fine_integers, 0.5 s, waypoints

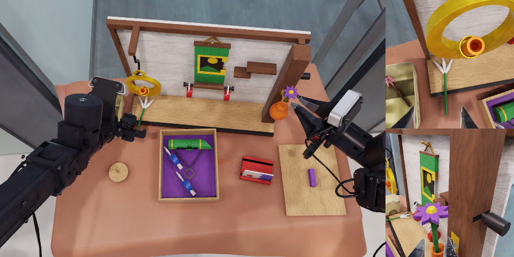R 410 -227 216, 69 72 0, 72 -69 3, 18. L 427 155 151, 67 -22 -71, -30 -95 1, 38. Camera 126 -3 813, 37 0 -93, -3 -100 -1
41009,-22658,21598,-17425,-7708,-17630,1802,42734,15491,15145,27668,-4150,11297,3770

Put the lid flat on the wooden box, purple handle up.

37512,-25427,20540,-19596,-6833,-16709,1882,43213,18003,14852,28572,-3948,10166,3876
